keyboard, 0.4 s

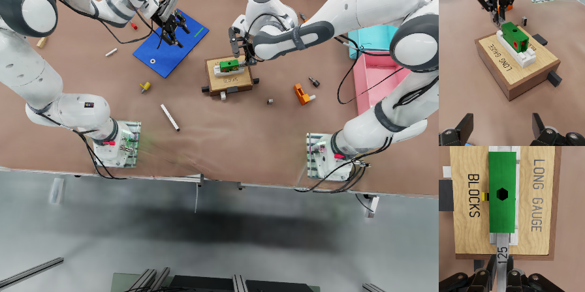R 136 905 607, 1 100 0, -18 0 98, 14. L -155 874 696, 64 73 -25, -37 0 -93, 73. Camera 1035, 0 98 22, 100 0 0

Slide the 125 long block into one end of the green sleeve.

R> x10
